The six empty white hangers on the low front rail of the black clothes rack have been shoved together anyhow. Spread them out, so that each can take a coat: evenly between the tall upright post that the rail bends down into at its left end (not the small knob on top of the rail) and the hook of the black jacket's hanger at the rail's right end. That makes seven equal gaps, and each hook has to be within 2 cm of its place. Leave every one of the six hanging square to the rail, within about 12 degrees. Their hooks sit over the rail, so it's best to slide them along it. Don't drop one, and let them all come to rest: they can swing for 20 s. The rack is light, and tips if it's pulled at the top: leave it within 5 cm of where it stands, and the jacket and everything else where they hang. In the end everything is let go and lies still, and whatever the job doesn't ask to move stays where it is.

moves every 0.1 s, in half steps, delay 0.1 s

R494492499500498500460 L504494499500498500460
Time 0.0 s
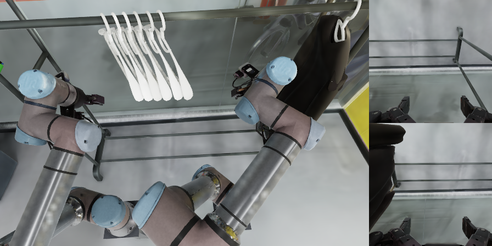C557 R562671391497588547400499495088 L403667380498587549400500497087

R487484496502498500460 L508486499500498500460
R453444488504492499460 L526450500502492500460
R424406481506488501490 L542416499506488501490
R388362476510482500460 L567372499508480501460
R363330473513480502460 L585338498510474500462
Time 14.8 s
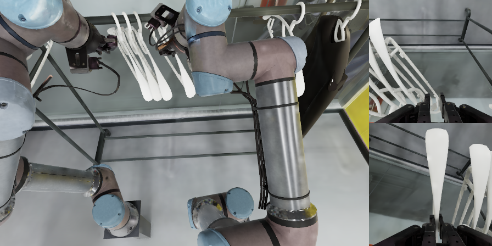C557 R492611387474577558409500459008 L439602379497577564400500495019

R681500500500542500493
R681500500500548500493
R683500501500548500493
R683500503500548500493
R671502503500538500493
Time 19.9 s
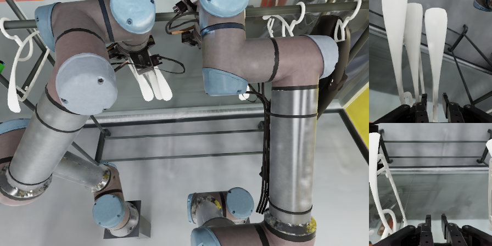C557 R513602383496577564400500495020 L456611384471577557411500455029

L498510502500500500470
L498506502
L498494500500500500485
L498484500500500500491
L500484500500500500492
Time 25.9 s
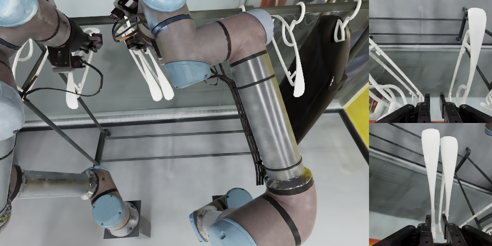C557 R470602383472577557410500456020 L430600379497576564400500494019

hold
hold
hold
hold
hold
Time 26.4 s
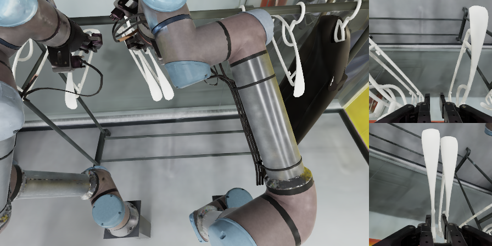C557 R470602383472577557410500456020 L430600379497576564400500494019

hold
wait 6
R503512504500496500500
R508526509500494500500
R505552515502494500500
R499576520
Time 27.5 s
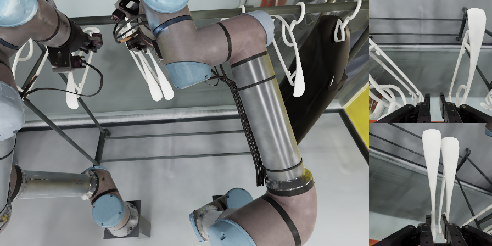C557 R470604383471577557411500455020 L430600379497576564400500494019

R497568519
R494556515
R495536509500498500480
R497520505500500500480
R498510502500500500480
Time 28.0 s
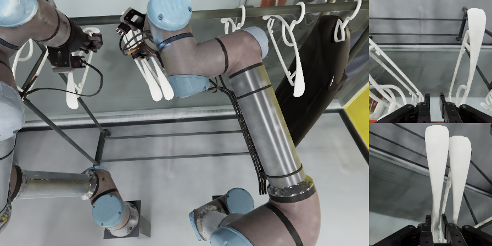C557 R470612385470577557412500453020 L430600379497576564400500494019

R500504502
R500492500500500502491
R500484500500500500492
R500484500500500500492
R500484500500500500492
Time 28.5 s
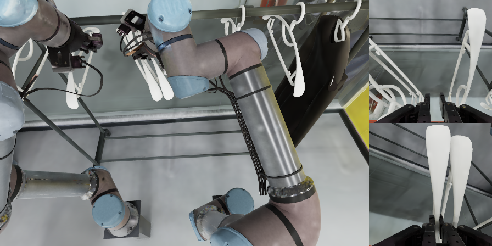C557 R470613385470577557412500453008 L430600379497576564400500494019

R500490502
R500494502
hold
R504498501
R510498500
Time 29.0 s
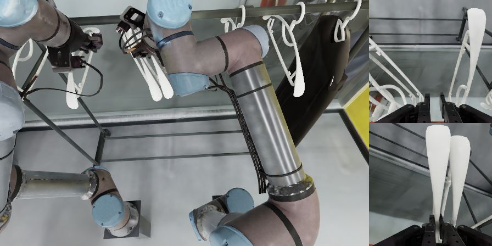C557 R470611385470577557412500453008 L430600379497576564400500494019

R535498502500502500492
R559498502500504500492
R585500500500522500492
R603500497500540500492
R613500495500560500492
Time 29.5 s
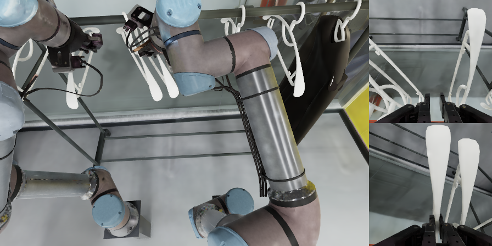C557 R476611386472577558410500456008 L430600379497576564400500494019

R617500496500574500492
R613502497500568500492
R605502498500558500492
R583506500500538500492
R563510499500524500492
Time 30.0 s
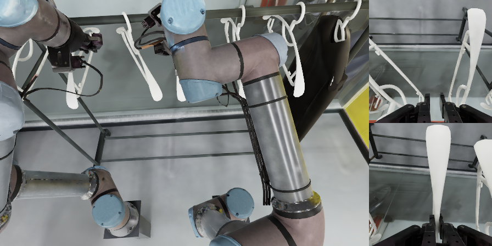C557 R493611386492577563401500486008 L430600379497576564400500494019

R538512500500512500492
R522512500500506500492
R512510500
R506506501
R502504500
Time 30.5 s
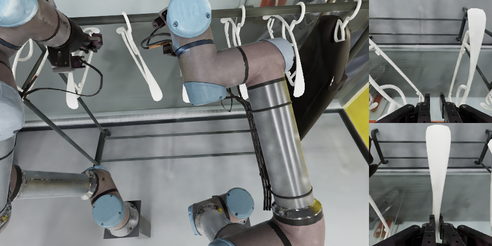C557 R499612386496577564400500494008 L430600379497576564400500494019

hold
hold
R500500500502500500520 L500500500500500500510
R500500500502500500520 L500500500500500500510
R501478494500500500520 L506502501500498500510
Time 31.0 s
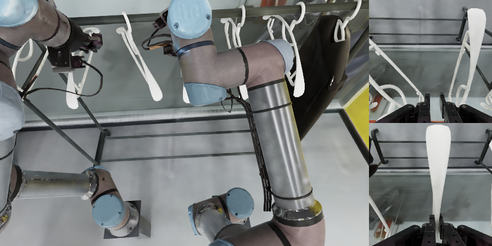C557 R499613386496577564400500494008 L430600379497576564400500494019

R500456488500500500520 L514502500500496500510
R501436482500500500513 L547504502500484500500
R503422479 L578504505500472500500
R517426481 L621506510500456500500
R532434484 L657508514500444500500
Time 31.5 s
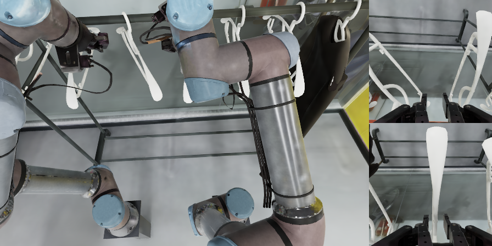C557 R499606384496577564400500494028 L434601379493577564401500488029

R563432489 L665508516500440502500
R590426491 L663508517500442502500
R604422492 L628506513502454502500
R612420489 L593506510502466502500
R590436491 L558504506502480500500
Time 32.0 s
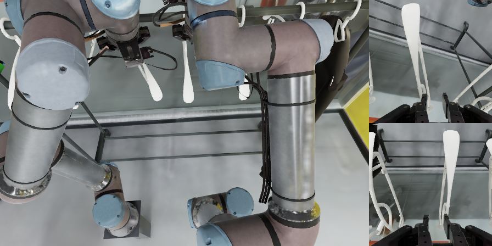C557 R509595382497577564400500494028 L457602381475577559408500461029

R568452492 L531502503500488500500
R542470495 L516502501
R524482496 L508502501
R512490498
R506496497
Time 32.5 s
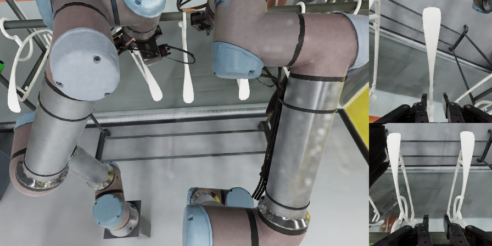C557 R519589381497577564400500494028 L462602382471577557411500455029

hold
hold
hold
hold
hold
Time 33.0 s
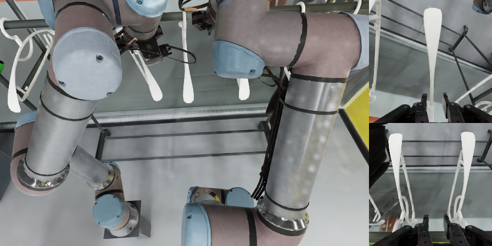C557 R519588381497577564400500494028 L462602382471577557411500455029

hold
L502498500
L506498499
L509512503
L511524506
L506552513
L499576518
L495570517
L494558515
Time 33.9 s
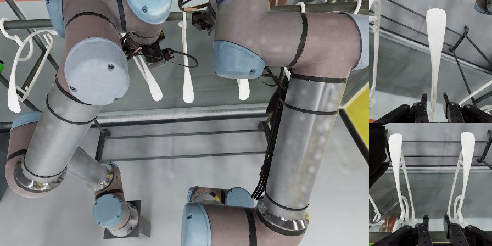C557 R519588381496577564400500494028 L463607383471577557411500455029

L495538509500500500470
L497522507500500500470
L498512502500500500470
L498506502
L500494500500502500485
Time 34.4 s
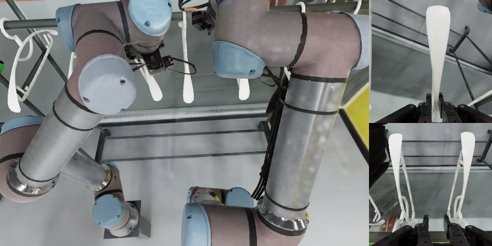C557 R519588381497577564400500494028 L463613385471577557411500455011

L500484500500502500492
L500484500500500500492
L500486500500500500492
L500492500
L500496500
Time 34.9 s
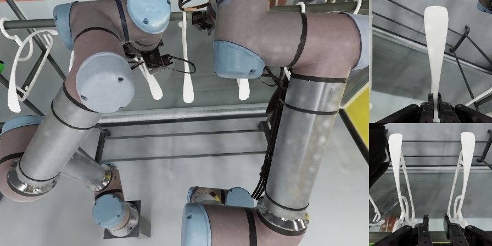C557 R519588381497577564400500494028 L463612385471577557411500455008

hold
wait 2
L496498499500504500492
L493498497500510500492
L483500495500526500492
L472500493500542500492
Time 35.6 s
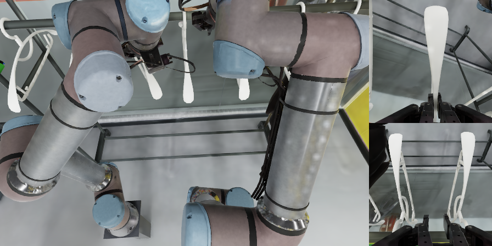C557 R519588381497577564400500494028 L462611385472577557410500456008

L464500492502556500492
L458500491502564500492
L460502493502560500492
L464504494500552502492
L475508496500538502492
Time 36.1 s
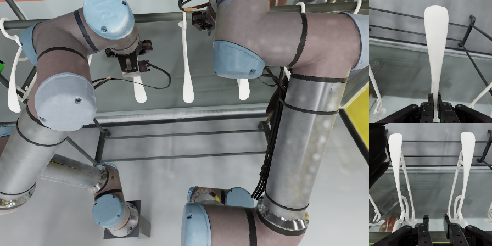C557 R519588381497577564400500494028 L457611383488577563402500481008

L483512497500524502492
L491514497500514500492
L496514499500506500492
L498510498
L500508500
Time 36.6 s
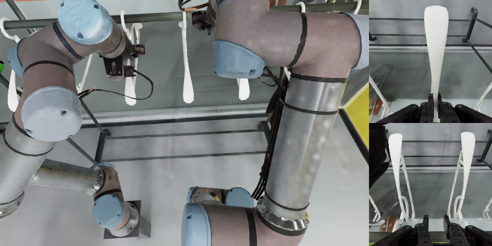C557 R519588381497577564400500494028 L455612383496577564400500494008

L500504500
hold
hold
L500502500500502500520
L500502500500502500520
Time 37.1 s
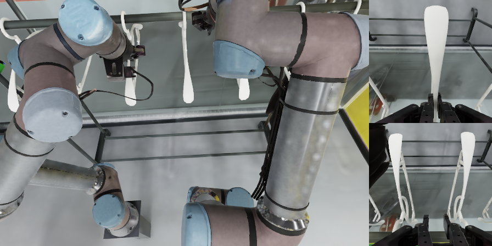C557 R519588381497577564400500494028 L455613383496577564400500494008

L501480494500502500520
L500458488500500500520
L501436482500500500509
L502420477
L501416480
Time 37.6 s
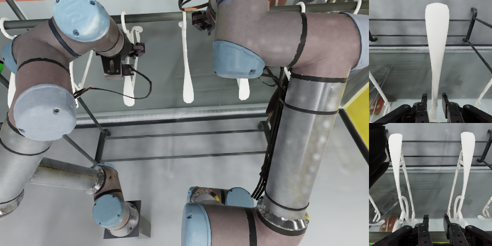C557 R519588381497577564400500494028 L455609382497577564400500495028

L501416480
L501408482
L501400482
L501414484
L502430487
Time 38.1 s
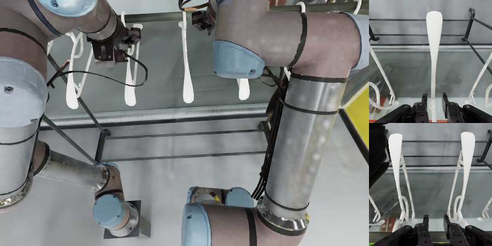C557 R519588381497577564400500494028 L455596379497577564400500495027

L501454492
L501472496
L500484498
L500492498
L500496500
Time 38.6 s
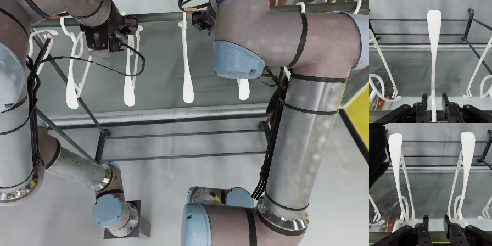C557 R519588381497577564400500494028 L455589378497577564400500495027

hold
hold
hold
hold
hold
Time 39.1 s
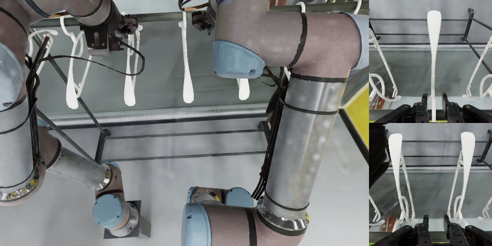C557 R519588381497577564400500494028 L455589378497577564400500495027

hold
hold
hold
hold
hold
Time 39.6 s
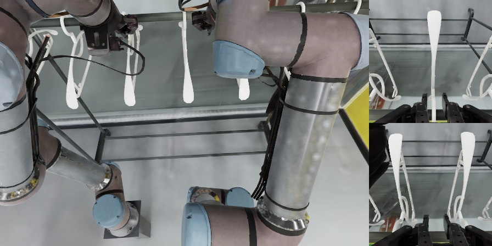C557 R519588381497577564400500494028 L455589378497577564400500495027

hold
hold
hold
hold
hold
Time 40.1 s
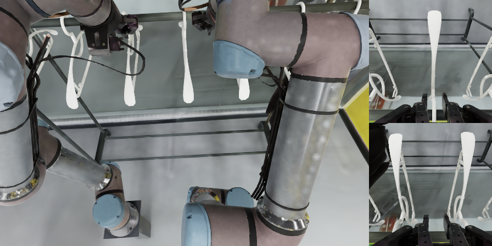C557 R519588381497577564400500494028 L455589378497577564400500495027

hold
hold
hold
hold
hold
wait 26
done
